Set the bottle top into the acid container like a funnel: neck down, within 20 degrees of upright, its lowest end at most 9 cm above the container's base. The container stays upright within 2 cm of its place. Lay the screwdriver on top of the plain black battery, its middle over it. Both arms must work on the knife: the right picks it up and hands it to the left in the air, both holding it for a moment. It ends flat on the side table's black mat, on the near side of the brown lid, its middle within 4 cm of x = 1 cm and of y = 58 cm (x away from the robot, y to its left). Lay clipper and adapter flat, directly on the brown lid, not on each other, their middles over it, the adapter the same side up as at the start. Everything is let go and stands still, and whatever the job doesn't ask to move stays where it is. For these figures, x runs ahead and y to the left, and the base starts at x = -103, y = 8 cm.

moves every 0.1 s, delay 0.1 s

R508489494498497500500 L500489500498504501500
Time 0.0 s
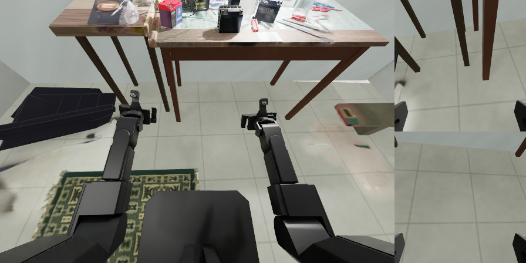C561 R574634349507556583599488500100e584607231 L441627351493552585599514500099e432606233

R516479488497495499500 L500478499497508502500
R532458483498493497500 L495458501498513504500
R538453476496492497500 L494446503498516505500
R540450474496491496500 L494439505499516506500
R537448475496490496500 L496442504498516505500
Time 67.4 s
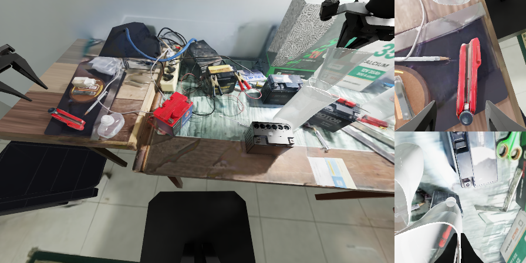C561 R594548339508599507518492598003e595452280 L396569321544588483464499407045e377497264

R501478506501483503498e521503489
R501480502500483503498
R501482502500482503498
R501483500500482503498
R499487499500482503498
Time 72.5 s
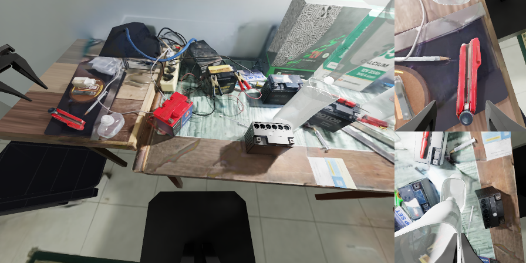C561 R588519317510599495467498406003e608445255 L396569321544588483464499407045e377497264

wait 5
R500513499
R499526498500500499498
R495536494
R492537493498498500498e502506515
R492527494e499504512
R494527493
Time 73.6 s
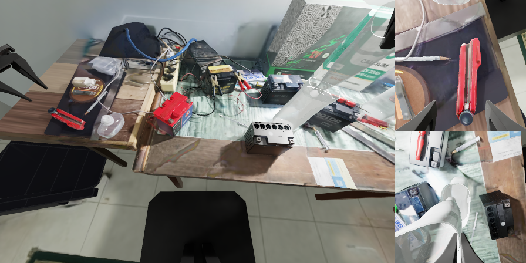C561 R588534317511599496467500406003e610449260 L396569321544588483464499407045e377497264

R496532496
R495527494
R495524494
R495520498
R494520495
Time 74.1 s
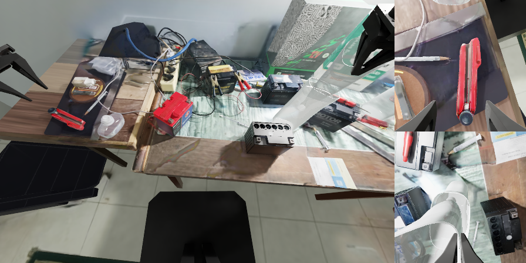C561 R588548316512599495466500406003e611453266 L396569321544588483464499407045e377497264

R494516496
R494513498
R495511498
R496506498
R496505499
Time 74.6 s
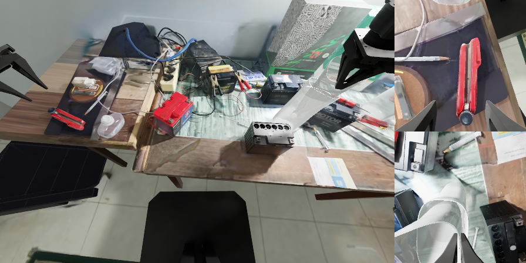C561 R587555315512599494466499406003e612456270 L396569321544588483464499407045e377497264

R496505500
R495506498
R495506498
R496506499
R496504499
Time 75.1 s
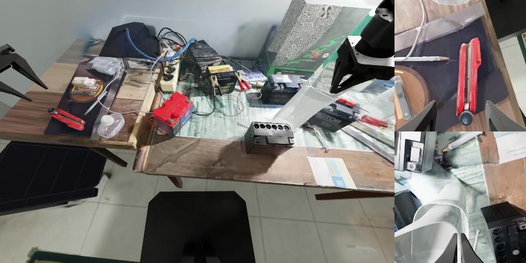C561 R587558315512599494467499406003e612458271 L396569321544588483464499407045e377497264

R496500499
R496498499
R497498500
R497498500
R497498500
R497498500
R498499500
